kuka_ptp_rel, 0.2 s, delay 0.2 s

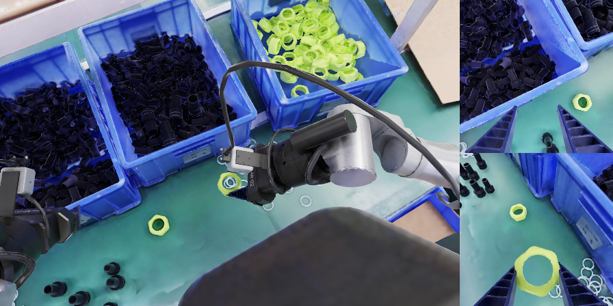R joints -16 -60 18 -136 -68 61 -97, 321 -95 187, 33 64 -70, 88 -48 -3, 47. L joints -29 65 -8 -128 63 82 66, 416 219 240, 52 -26 -82, -44 -90 1, 50. Camera 139 4 862, 33 -18 -92, -48 -88 0

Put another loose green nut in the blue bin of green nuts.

R: PTP_REL {A1 1.06, A2 -2.52, A3 -5.61, A4 3.38, A5 -0.94, A6 0.89, A7 4.96}
R: GRIP(1.0)
L: PTP_REL {A1 -0.45, A2 -0.20, A3 -0.37, A4 0.22, A5 -0.12, A6 0.01, A7 0.03}
L: GRIP(51.1)
